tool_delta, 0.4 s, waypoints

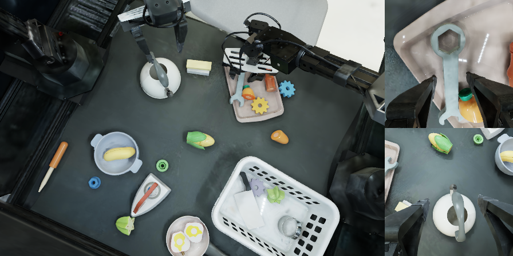R -60 556 283, 19 76 -62, -92 -9 -39, 61. L 156 739 296, -3 100 1, 98 3 -18, 39. Camera 756, 1 98 18, 100 -1 0

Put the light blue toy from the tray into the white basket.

R500500500500500500500 L496503507498499499461
